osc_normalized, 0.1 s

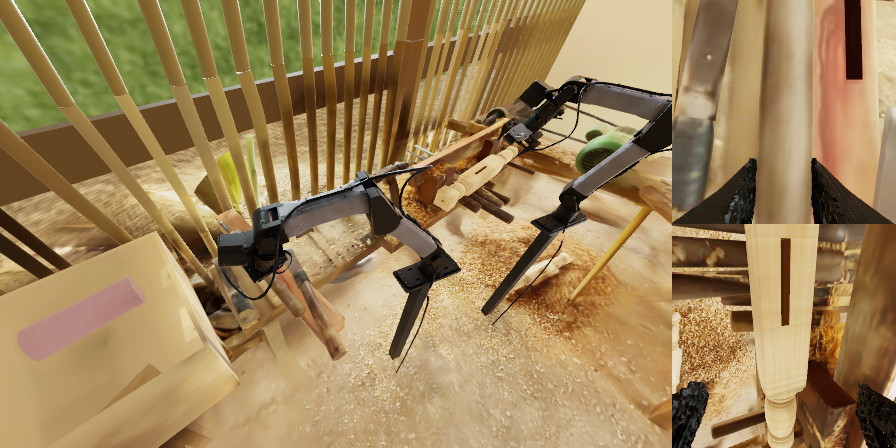R 257 -202 220, 35 10 -93, 89 26 36, 92. L 136 796 107, 45 12 -89, 33 -94 4, 33. Camera -358 780 723, 66 -28 -70, -39 -92 0

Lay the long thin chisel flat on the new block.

[0.000, 0.000, 0.000, 0.000, 0.000, 0.000, -0.97, 0.005, 0.020, 0.016, 0.033, -0.003, -0.007, 1.00]
